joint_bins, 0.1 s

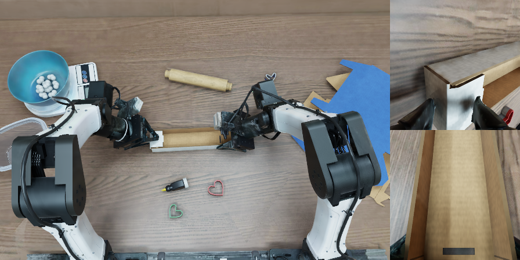R joints 15 119 63 -21 -47 -73, 336 -46 15, -4 74 -67, 100 5 -1, 55. L joints 1 112 63 -40 39 -4, 331 149 38, 3 -63 -77, 7 -77 63, 29. Camera 26 22 900, 36 0 -93, -2 -100 -1

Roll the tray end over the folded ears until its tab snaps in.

128 128 128 128 128 128 145 121 126 130 126 113 121 78
